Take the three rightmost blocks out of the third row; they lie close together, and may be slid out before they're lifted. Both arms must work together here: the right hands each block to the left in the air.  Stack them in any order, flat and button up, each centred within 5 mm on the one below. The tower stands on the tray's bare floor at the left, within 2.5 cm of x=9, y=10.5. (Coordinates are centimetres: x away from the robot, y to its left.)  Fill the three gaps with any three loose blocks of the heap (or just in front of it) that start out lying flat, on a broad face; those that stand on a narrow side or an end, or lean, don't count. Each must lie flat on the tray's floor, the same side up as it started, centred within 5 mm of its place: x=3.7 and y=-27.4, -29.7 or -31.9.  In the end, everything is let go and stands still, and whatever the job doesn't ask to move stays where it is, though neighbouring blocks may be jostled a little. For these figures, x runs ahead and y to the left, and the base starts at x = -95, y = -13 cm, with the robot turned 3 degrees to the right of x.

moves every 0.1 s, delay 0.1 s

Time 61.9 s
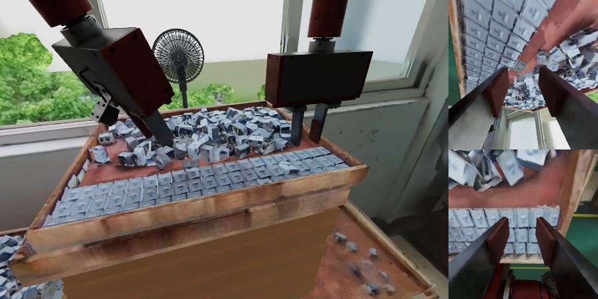C529 R535548340500600499597501526033e607483310 L471538326526592530425500567036e383486268 E486530

L496500500
L497501500
L497501500
L496501500500499500500
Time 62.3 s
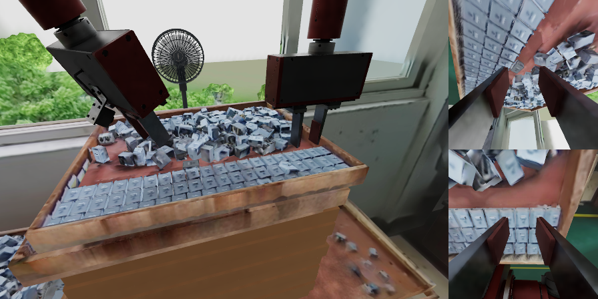C529 R535549340500600499597501526033e607483310 L469538326527591531425500566036e381486268 E486530

L496501500
L496501501
L497501501500499500500
L498500500
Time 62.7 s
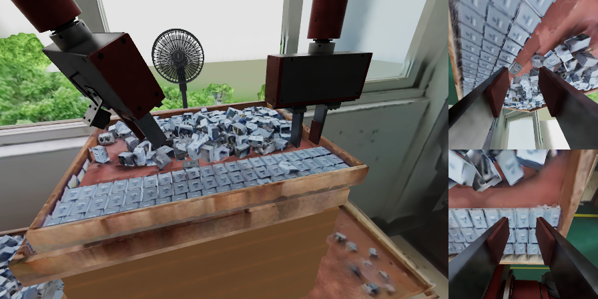C529 R535549340500600499597501526033e607483310 L468538327526591531424500565036e380486268 E486530

L498500500
L497501500
L498501500501499500500
L499501501
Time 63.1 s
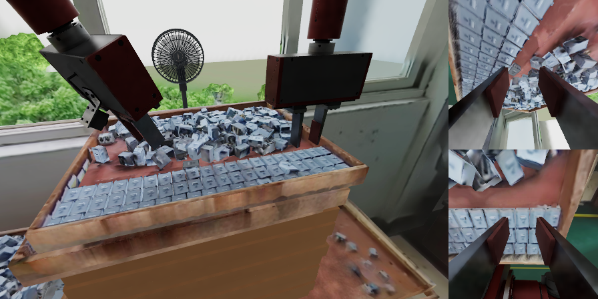C529 R535549340500600499597501526033e607483310 L467539327526591531424500565036e380486267 E486530

L499502501
L499502501
L499502501
L500502501
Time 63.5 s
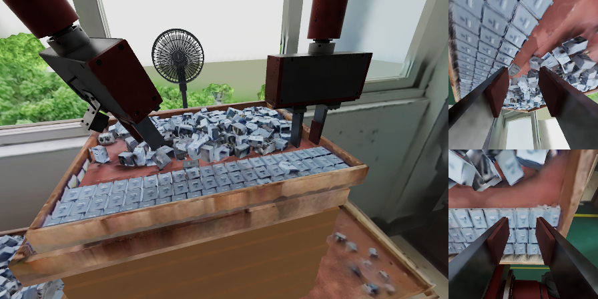C529 R535549340500600499597501526033e607483310 L467539327526591532424499564036e379486267 E486530

hold
L500502501
L501503501
L501502501
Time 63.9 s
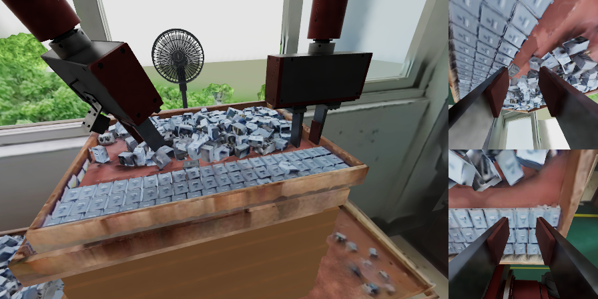C529 R535549340500600499597501526033e607483310 L467540327526591532424499564036e379486267 E486530

hold
hold
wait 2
R500505501500500500466
R499510501500500500467
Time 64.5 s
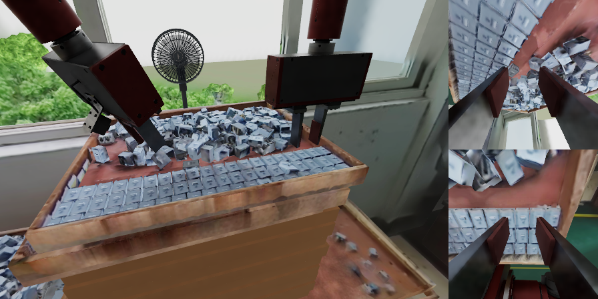C529 R535549340500600499597501526021e607483311 L467540327526591532423499564036e379486267 E486530

R499512501500500500490
R500512501
R500508501
R500505500
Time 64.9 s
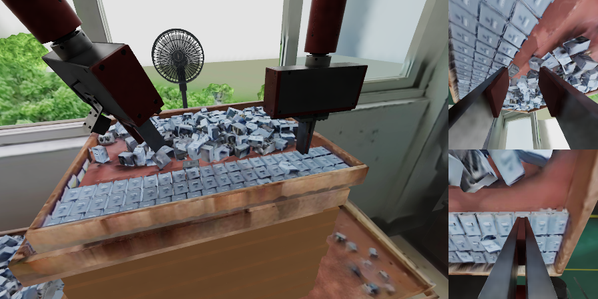C529 R535554340499600499597501526000e608484312 L467540327526591532423499564036e379486267 E486530

R500503500
R500503500
R499502504
R498501508
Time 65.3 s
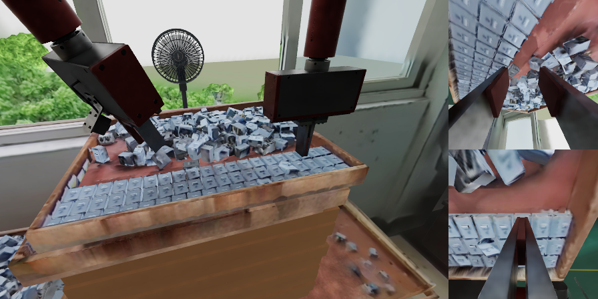C529 R535555341499600499597501526000e608484312 L467540327526591532423499564036e379486267 E486530

R499500506
R499500505
R498501507
R498501507
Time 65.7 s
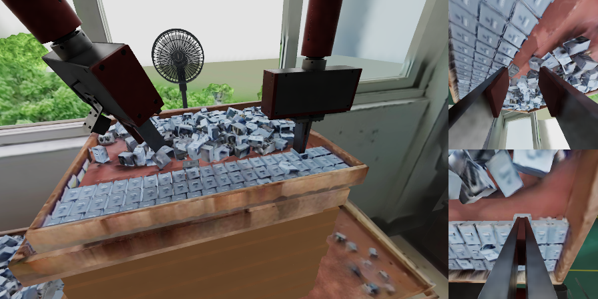C529 R534555344499600499597501525000e607485313 L467540327526591532423499564036e379486267 E486530

R499496503
R500492501
R499492503500500500538
R498493507500500500538
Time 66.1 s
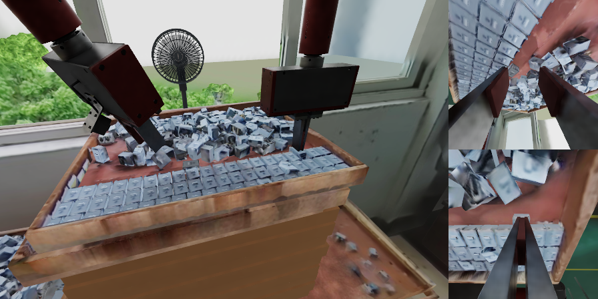C529 R534554345499600499597501525010e606486314 L467540327526591532423499564036e379486267 E486530

R498493508500499500518
R498493508
R499496504
R499499501
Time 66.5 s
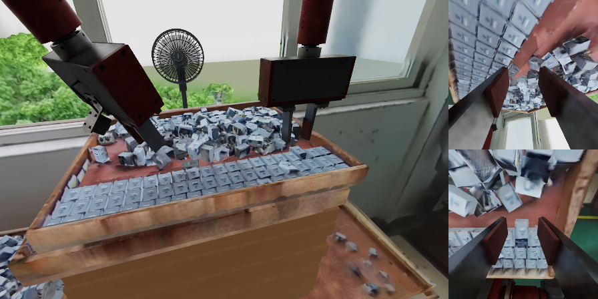C529 R533551348499600499597501526038e604486315 L467540327526591532423499564036e379486267 E486530

hold
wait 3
R501505499
R501511499500501499500
R501513500
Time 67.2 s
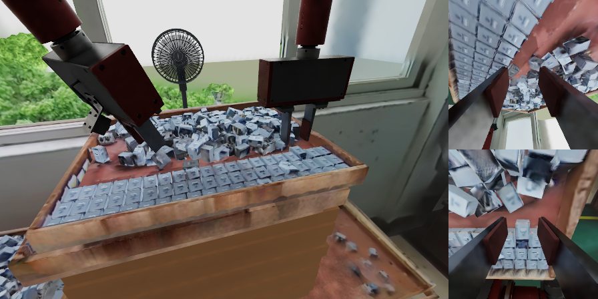C529 R533552348500600499597501526038e604486315 L467540327526591532423499564036e379486267 E486530

R501512500
R500507500
R500505500
R500505500
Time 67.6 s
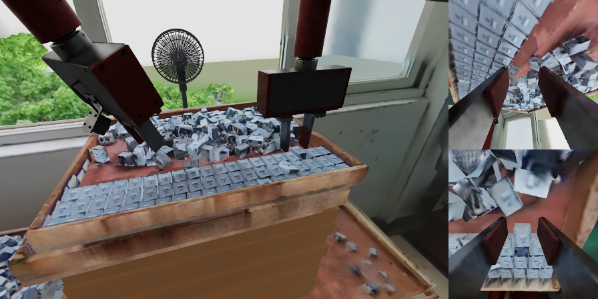C529 R533556348500600499597500526038e604487316 L467540327526591532423499564036e379486267 E486530

R500503500501500500462
R500501500501500500462
R500500500500500500482
R500500500500500500482
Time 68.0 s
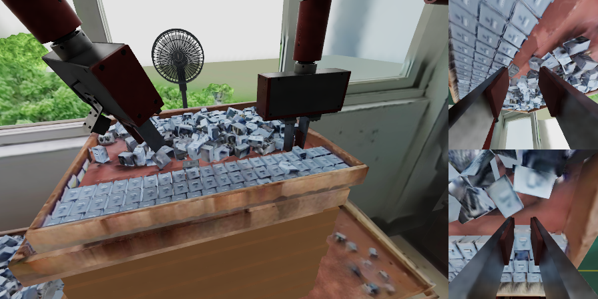C529 R533557348500600500597500526019e604487316 L467540327526591532423499564036e379486267 E486530

R500500500500500500482
R500496500
R500491500
R500489500
R500489500
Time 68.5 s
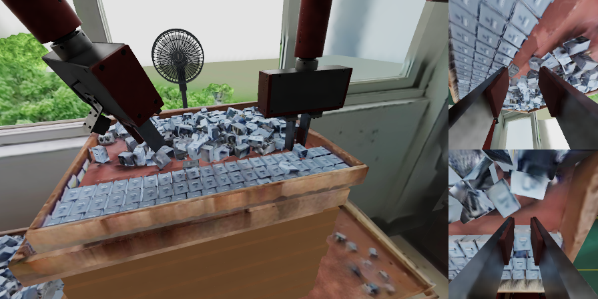C529 R534555348500600499597500525019e604486316 L467540327526591532423499564036e379486267 E486530

R500491500500507500490
R500492500500513500490
R500492500500514500490
R500493500500514500490
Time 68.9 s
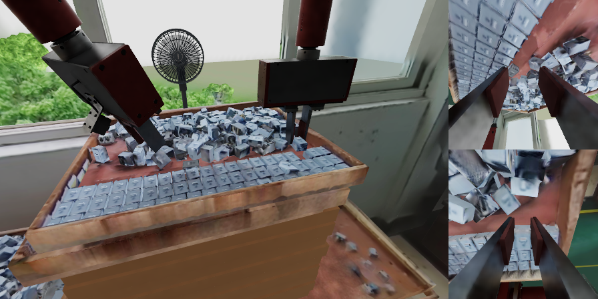C529 R534551348500600499599500513019e603485314 L467540327526591532423499564036e379486267 E486530

R500493500500514500490
R500492500500514500490
R500492500500514499490
R500493500500514499490
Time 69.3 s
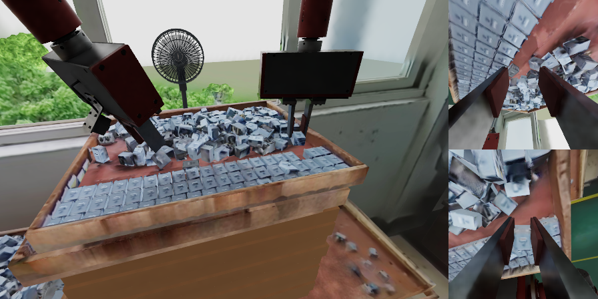C529 R534548348500600499600500491019e602483311 L467540327526591532423499564036e379486267 E486530

R500496500500508500490
hold
hold
hold
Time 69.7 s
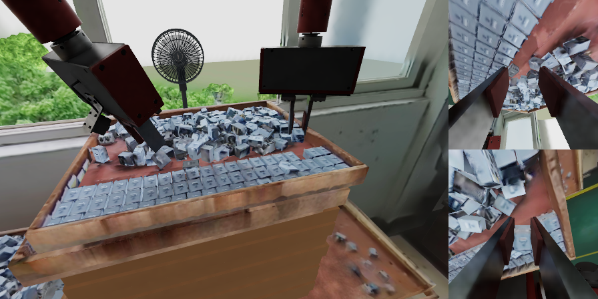C529 R534547348500600499598500481019e600482310 L467540327526591532423499564036e379486267 E486530

R495498501e495499500
R484495502501504500490e483499500
R469491502502508499490e467499499
R454489501502510499490e451501498
R443490497502512499490e440504496
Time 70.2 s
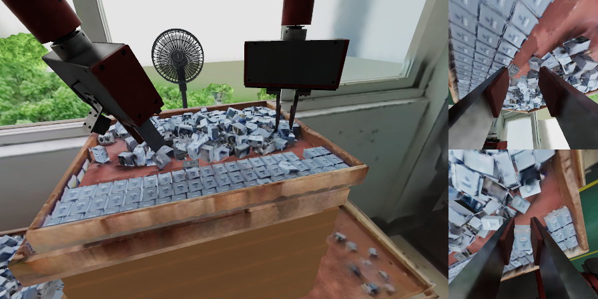C529 R524543349500600501596500473019e590482309 L467540327526591532423499564036e379486267 E486530

R437492492502514500490e434508492
R435496487501514500490e432513488
R433500481501514500490e430518485
R437505476500514500490e435521482
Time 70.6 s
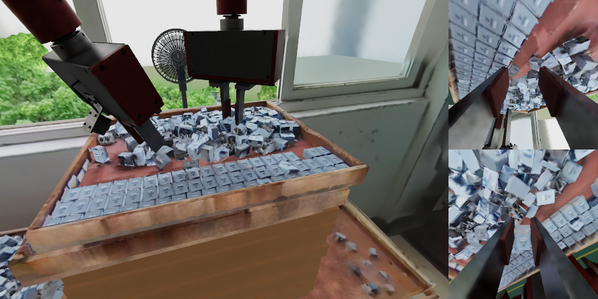C529 R498540346501600503588501453019e563486306 L467540327526591532423499564036e379486267 E486530

R447508475499512500490e445521481
R456510475499510500490e454520482
R468510479499507501490e467516485
R481506487499504500490e481510490
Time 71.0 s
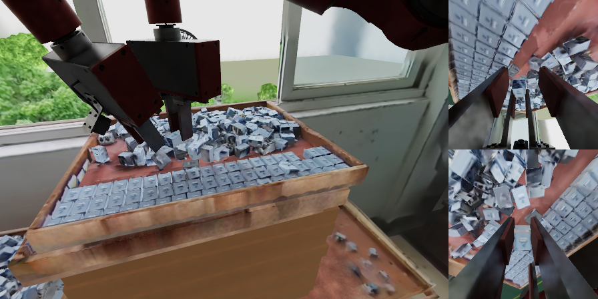C529 R476543336501600502579501438019e541494299 L467540327526591532423499564036e379486267 E486530

R493502495e490506496
R499501499
hold
hold
